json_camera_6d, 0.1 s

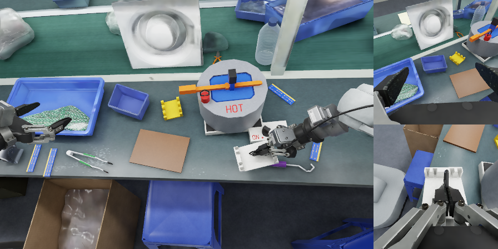R 202 87 771, -62 40 68, -18 -91 38, 5. L -324 -33 646, 44 -43 79, 88 36 -30, 100. Camera 850, -12 -44 -89
{"right": {"position": [0.202, 0.087, 0.771], "rotation": [-0.766, -0.114, -0.632, -0.177, -0.908, 0.379], "gripper": 0.005}, "left": {"position": [-0.324, -0.033, 0.646], "rotation": [0.153, -0.828, -0.540, 0.883, 0.360, -0.301], "gripper": 0.100}}

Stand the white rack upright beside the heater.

{"right": {"position": [0.182, 0.089, 0.794], "rotation": [-0.689, -0.229, -0.688, -0.112, -0.904, 0.413], "gripper": 0.000}, "left": {"position": [-0.324, -0.033, 0.646], "rotation": [0.153, -0.828, -0.540, 0.883, 0.360, -0.301], "gripper": 0.100}}
